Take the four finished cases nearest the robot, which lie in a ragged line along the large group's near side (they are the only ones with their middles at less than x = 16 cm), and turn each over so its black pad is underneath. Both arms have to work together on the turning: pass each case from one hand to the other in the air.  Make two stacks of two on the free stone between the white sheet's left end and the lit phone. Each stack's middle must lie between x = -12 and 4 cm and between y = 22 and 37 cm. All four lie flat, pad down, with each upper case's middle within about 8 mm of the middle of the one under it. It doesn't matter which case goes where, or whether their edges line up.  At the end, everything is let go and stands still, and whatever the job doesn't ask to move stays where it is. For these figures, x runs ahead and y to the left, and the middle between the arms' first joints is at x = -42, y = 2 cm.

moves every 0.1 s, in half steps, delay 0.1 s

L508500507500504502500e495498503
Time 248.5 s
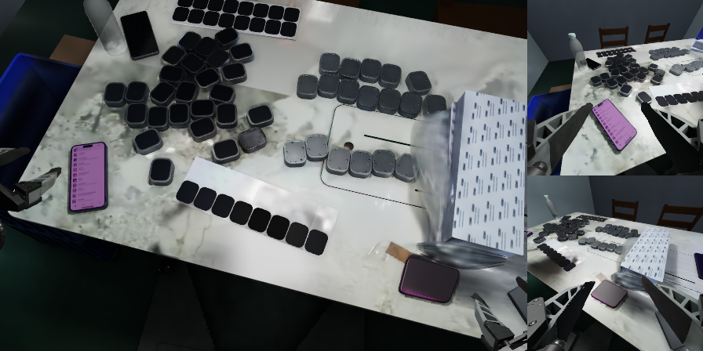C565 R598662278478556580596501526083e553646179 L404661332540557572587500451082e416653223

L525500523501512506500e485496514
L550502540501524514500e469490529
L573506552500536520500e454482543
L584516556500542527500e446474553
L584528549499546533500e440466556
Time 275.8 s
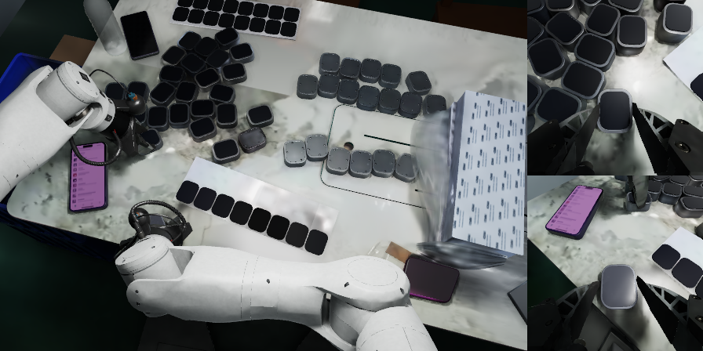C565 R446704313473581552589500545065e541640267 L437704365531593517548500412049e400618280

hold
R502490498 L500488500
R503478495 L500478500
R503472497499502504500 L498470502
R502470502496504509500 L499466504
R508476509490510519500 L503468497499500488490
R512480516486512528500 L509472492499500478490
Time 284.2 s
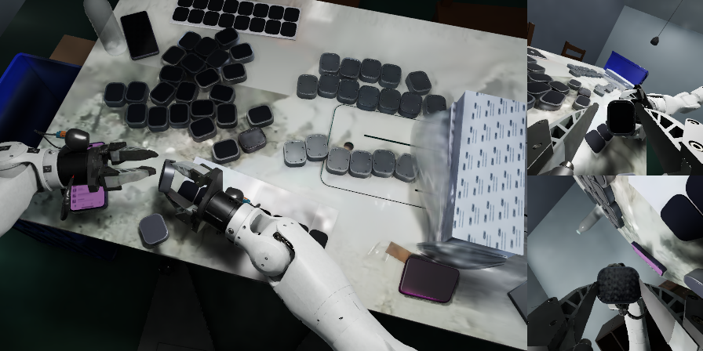C565 R455680332416500554465577446061e557654237 L453673338598510514517448416063e391627260

R500516482513490477490 L508512527502502520500
R499506486516488472490 L508510527504502520500
R500506490518488470490 L509508525504502520500
R498502490520486469490 L509510525502502520500e496480519
R498504490518486468490 L509510523503502522500e498480521
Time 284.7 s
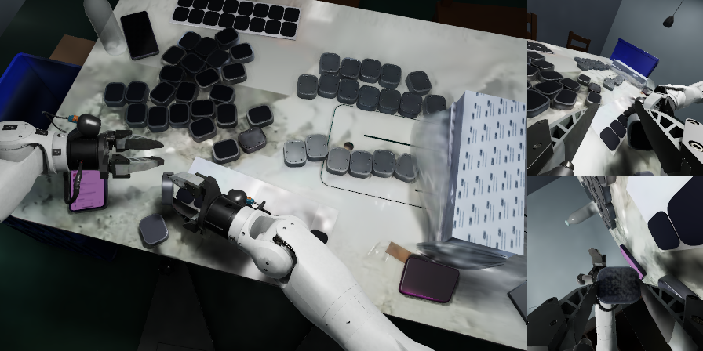C565 R455684328413516546493589455061e562652239 L455677344595527514525454415063e392625264

R496502491518486470490 L507510525503502522500
R496502491520486469490 L509508523504504520500
R496504491520486467490 L511510524504504520500
R494502491518486470490 L513510524502502520500
R494502491518486470490 L515510523502502520500
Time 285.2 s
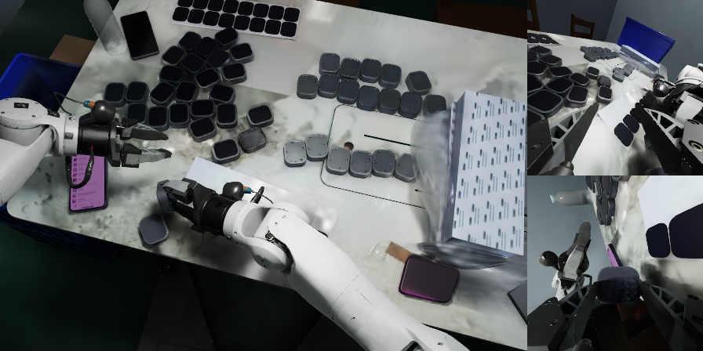C565 R454686324415535539525592471061e566649244 L456680351588545513533461414063e392622269

R494504491520488469490 L515512521502504520500
R492502493520486469490 L515512523504504520500
R492504491518486470490 L513510524504502520500
R489502494518486470490 L515510521502502520500
R488502490518486470490 L515512521502502520500
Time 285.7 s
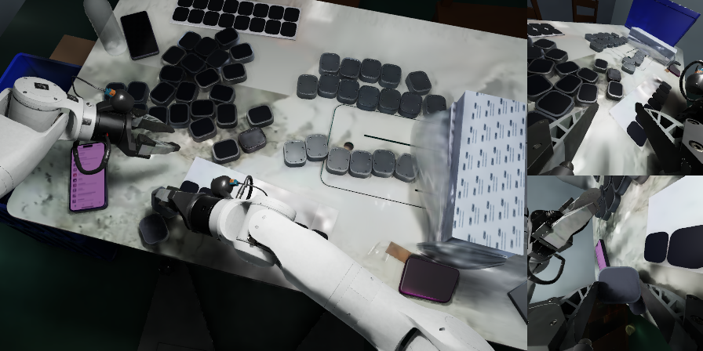C565 R453690322424554536554583490061e566646250 L458684356578561513538470413063e395620274

R486500493520486469490 L515512523504504520500
R487502495520486469490 L515512523504504520500
R487502495518486470490 L515514523502502520500
R487502495518486470490 L515514521502502520500
R485502495518486470490 L515514521502502520500
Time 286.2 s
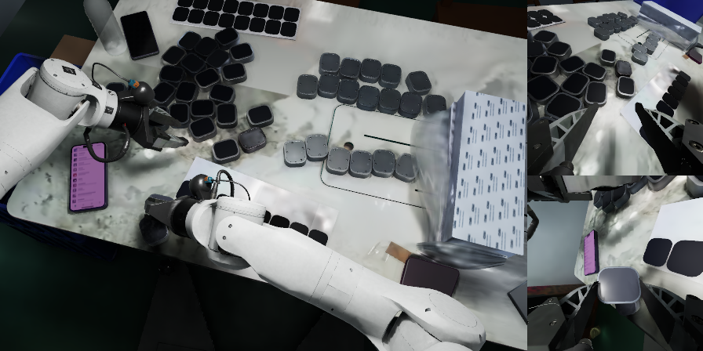C565 R450692320438568538576564511061e561643257 L461688362565574513542479412063e399619279

R487502495518486470490 L514512519502502520500
R491500498510490481490 L511506512503502512500
R492500500509492484490 L511506512502502510500
R496504501514492479490 L507514513501502514500
R489500498512490481490 L511510512503502514500
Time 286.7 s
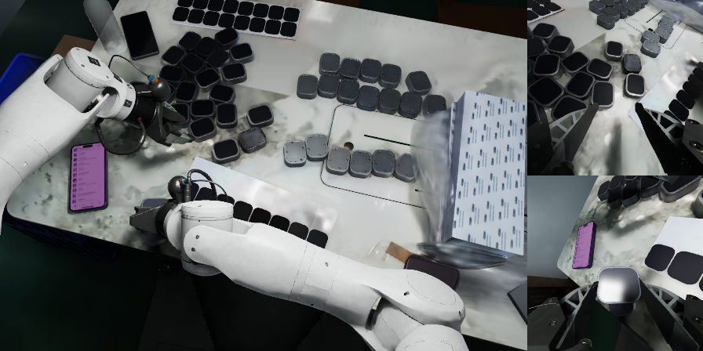C565 R448693319449575542586544525061e555641263 L463691366555582514543486411063e404618283

R494504499510492481490 L509508512503502512500
R495502503510492481490 L510510510501502512500
R492502500509492484490 L510510510500502510500
R495500503509494486490 L510508508502502510500
R496502501509494486490 L506508507502502510500
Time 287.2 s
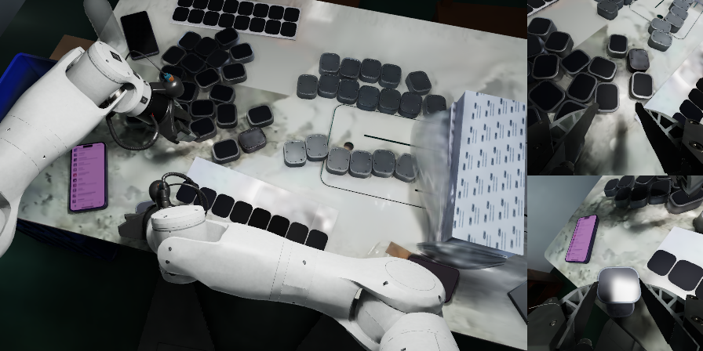C565 R446694318458579545590529534061e550639267 L465694368546587514544492411063e408617286

R496502501507496486490 L508506507502502508500
R496500501506496489490 L506506507499500506500
R497500503506496490490 L506506507499500506500
R497500503506496490490 L505506505501502506500
R496500501506496490490 L505506505501502506500
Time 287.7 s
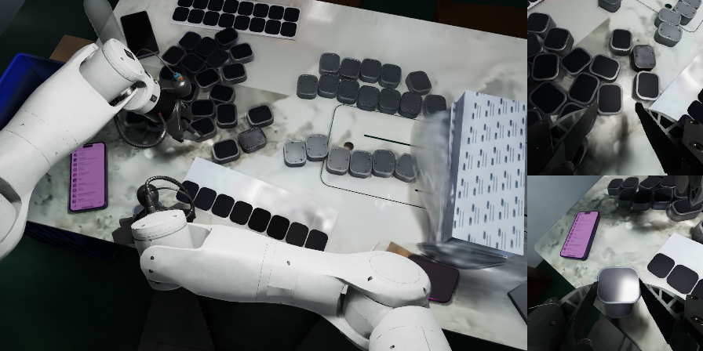C565 R445694318464580547591518538061e546638268 L466695370542590515544494410063e411617288

R498500502505496493490 L503504503
R499500504505496493490 L505504503501502506500
R499500504506498490490 L503506503502500508500
R497500503506496490490 L505506505501500506500
R497500503504496491490 L505504505501502506500
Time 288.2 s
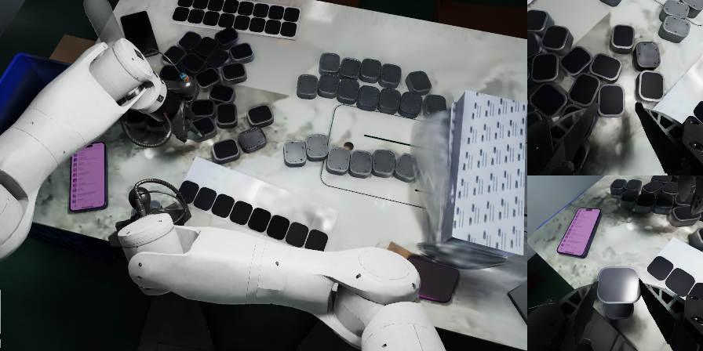C565 R444695317469581550590509542061e542637269 L467697371537592515544497410063e413617290

R499500504506498490490 L503506503499502506500
R496498501507496492490 L505506503499502506500
R498500500504496491490 L505506503
R499500504505498493490 L505504503501500504500
L502502502
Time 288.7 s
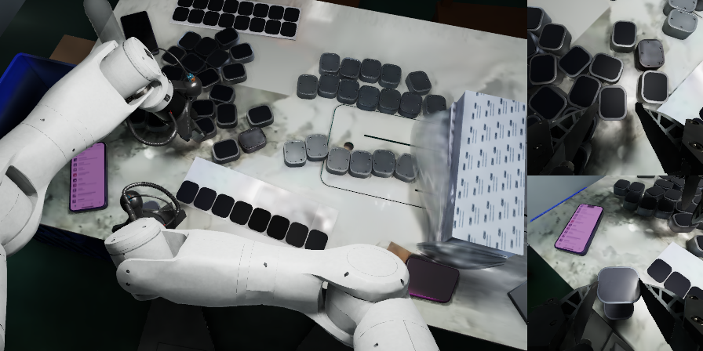C565 R443695317473581552590501544061e539636270 L467698372533593515544499410063e415617291

R501500504
R501498504
R501498504
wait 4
R503500495 L498504500500500500494
R506500490 L496508501500500500494
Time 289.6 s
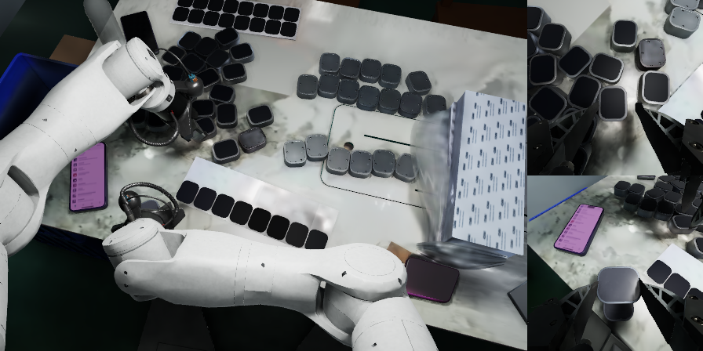C565 R444695318473581553590500544061e539636270 L467698372532593515543500410061e416617291

R505502487 L494510501
R505504485 L494512499
R505506487 L495512497
R504506489 L497512497
R504506489 L500510498
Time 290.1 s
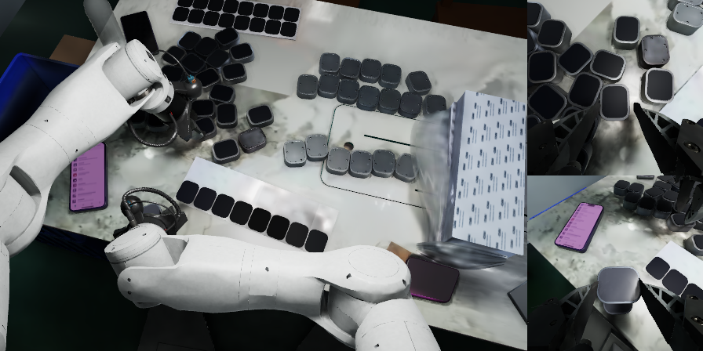C565 R445695315473581553590500544061e540637270 L467700372532593516543500410058e416617291

R504506489 L500510498
R504506491 L500510498
R504504491 L500510498
R503504493 L500508498
R501506494 L498508498
